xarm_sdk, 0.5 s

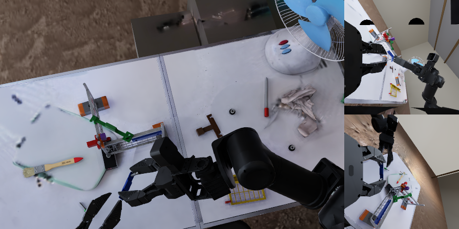R 322 80 185, 27 74 -62, 73 -58 -37, 71. L 297 133 157, 62 -77 -14, -77 -56 -31, 28. Camera 150 21 1112, 32 -11 -94, -33 -94 0
right.set_servo_cartesian([322.3, 79.8, 185.2, -148.9, -43.8, 29.0])
right.set_gripper_position(556)
left.set_servo_cartesian([296.9, 133.5, 157.0, -114.1, -70.0, -118.5])
left.set_gripper_position(218)

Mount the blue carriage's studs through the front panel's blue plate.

right.set_servo_cartesian([303.2, 77.9, 159.5, -143.4, -39.6, 27.3])
right.set_gripper_position(236)
left.set_servo_cartesian([271.3, 123.1, 138.6, -103.3, -66.7, -128.4])
left.set_gripper_position(222)
